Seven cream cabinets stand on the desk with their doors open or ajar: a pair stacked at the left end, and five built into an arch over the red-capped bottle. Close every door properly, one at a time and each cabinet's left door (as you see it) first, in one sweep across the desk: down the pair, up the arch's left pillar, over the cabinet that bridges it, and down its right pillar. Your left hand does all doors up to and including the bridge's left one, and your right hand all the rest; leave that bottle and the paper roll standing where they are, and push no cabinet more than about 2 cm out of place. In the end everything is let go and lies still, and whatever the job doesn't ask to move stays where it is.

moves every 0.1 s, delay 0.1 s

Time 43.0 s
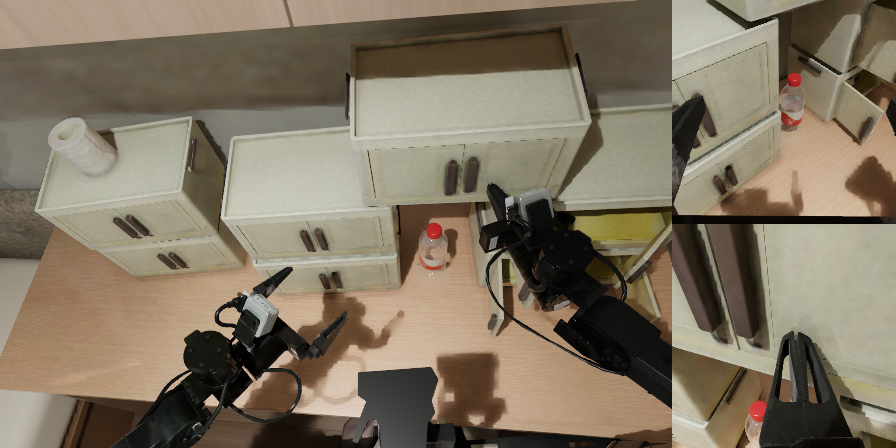C560 R534658346470509595595501530000 L467662310565516574575499434110

R503516465495500499500
R503523466494501499500
R502528469494501498500
R502529471493501498500
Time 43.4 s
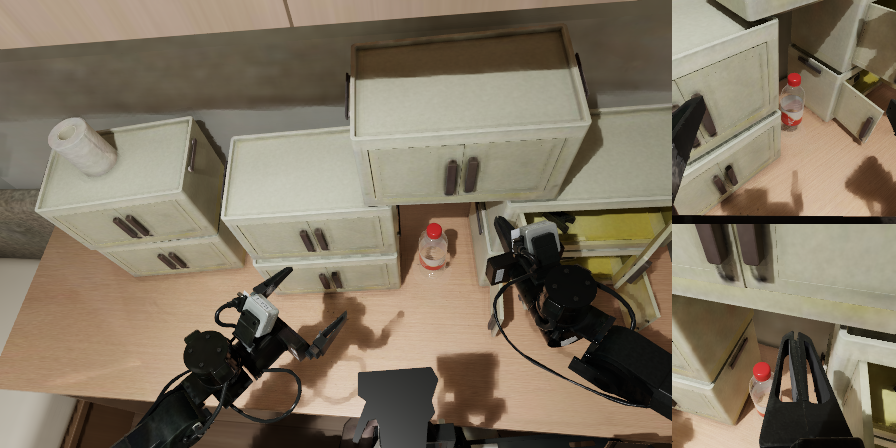C560 R536665335473516595596503527000 L467662310565516574575499434110

R503531473493501498500
R503531475494501498500
R503533476494501498500
R509529483495502498500
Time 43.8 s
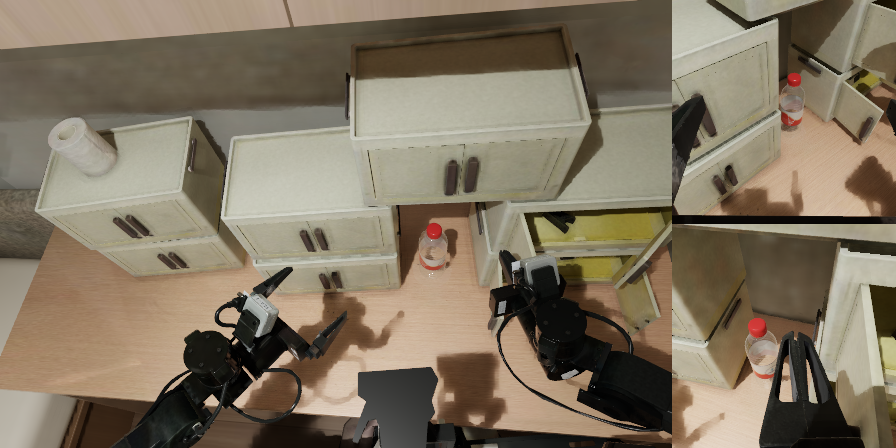C560 R538676326478525594597503522000 L467662310565516574575499434110

R516525488496503498500
R527516497497506498500
R535510503498507498500
R538505508499508499500
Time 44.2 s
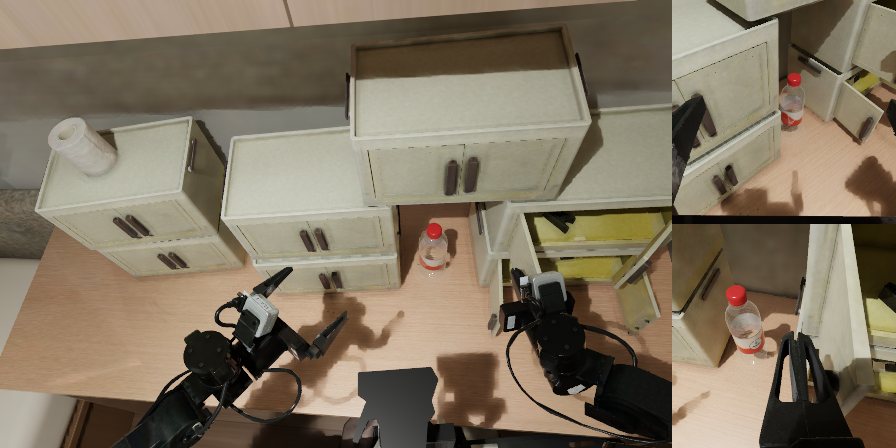C560 R545685324484530594599502517000 L467662310565516574575499434110

R540503511500509498500
R538503512500509498500
R534503517499509499500
R531504522499509498500
